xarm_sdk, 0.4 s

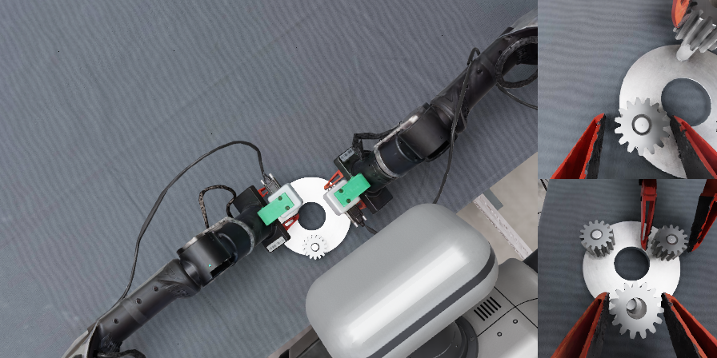R 229 -62 62, 2 64 -77, 100 -1 2, 42. L 280 21 24, -1 -65 -76, -100 2 -1, 58. Camera 265 63 1344, 5 -4 -100, -62 -79 0
right.set_servo_cartesian([228.9, -61.8, 62.3, 178.6, -39.6, 90.2])
right.set_gripper_position(397)
left.set_servo_cartesian([279.5, 20.6, 23.6, -179.5, -40.2, -91.5])
left.set_gripper_position(542)

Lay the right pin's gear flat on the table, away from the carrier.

right.set_servo_cartesian([251.3, -58.5, 74.1, 178.7, -40.3, 89.8])
right.set_gripper_position(263)
left.set_servo_cartesian([279.3, 20.5, 23.4, -179.6, -40.1, -91.4])
left.set_gripper_position(550)
